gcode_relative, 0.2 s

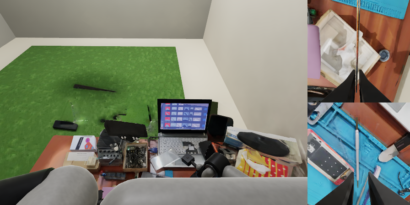R 284 -139 121, 8 5 -100, 61 -79 1, 19. L 165 244 151, -6 -29 -96, -98 -18 11, 5. Base. Camera 64 60 864, 70 0 -72, 0 -100 0

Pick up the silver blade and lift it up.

T1 G91 G1 X-4.4 Y-1.3 Z-8.3 A-0.6 B0.9 C-0.2 S18.5
T2 G91 G1 X-7.1 Y18.2 Z-0.9 A2.5 B-1.7 C-4.4 S0.0
